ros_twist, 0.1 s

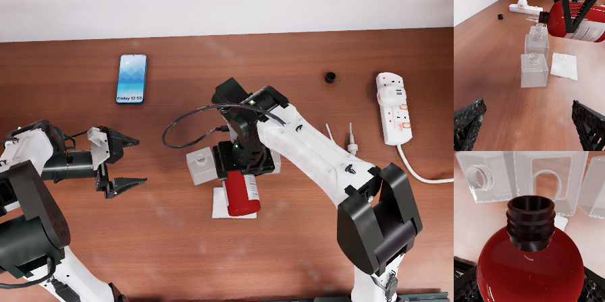R 288 3 122, -13 20 -97, 16 -96 -22, 65. L 323 220 122, 19 -89 -42, -98 -21 1, 86. Camera 12 24 899, 39 0 -92, -3 -100 -1

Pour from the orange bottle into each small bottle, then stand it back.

right_twist: {linear: {x: -0.015, y: -0.009, z: -0.003}, angular: {x: 0.09, y: -0.68, z: -0.01}}
right_gripper: {position: 0.054}
left_twist: {linear: {x: 0.000, y: 0.000, z: 0.000}, angular: {x: 0.00, y: 0.00, z: 0.00}}
left_gripper: {position: 0.087}
